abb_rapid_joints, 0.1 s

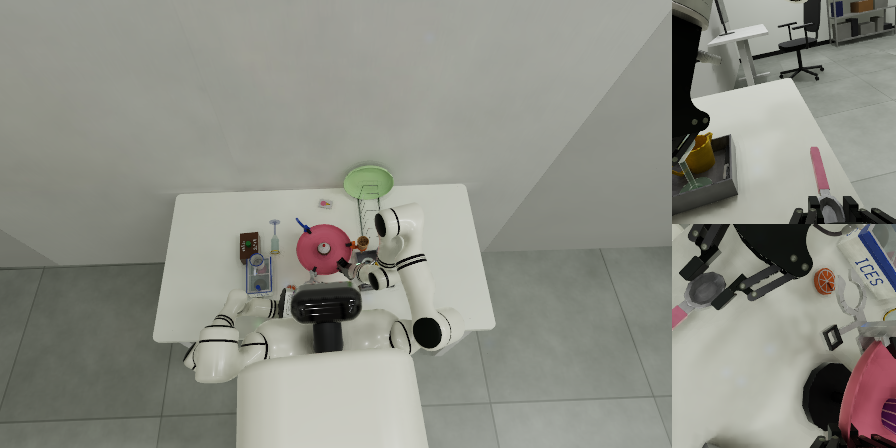R joints 105 92 -35 116 -6 -46 -110, 323 -59 115, 43 32 -84, 67 51 54, 6. L joints -6 -111 -62 -65 -99 66 -54, 176 -8 69, -7 -89 -45, -97 17 -20, 23. Camera -187 -10 1438, 46 -3 -89, -9 -100 -1
T_ROB_R: MoveAbsJ [105.1,92.0,-35.4,116.0,-5.9,-46.0,-110.1], vmax, fine, tool0;
T_ROB_R: g_MoveTo 6.1;
T_ROB_L: MoveAbsJ [-6.4,-111.1,-62.3,-64.7,-99.5,66.2,-54.4], vmax, fine, tool0;
T_ROB_L: g_MoveTo 23.1;

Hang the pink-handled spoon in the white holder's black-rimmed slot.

T_ROB_R: g_MoveTo 0.0;
T_ROB_L: MoveAbsJ [-12.7,-109.9,-61.2,-65.0,-99.3,71.9,-48.4], vmax, fine, tool0;
T_ROB_L: g_MoveTo 0.0;
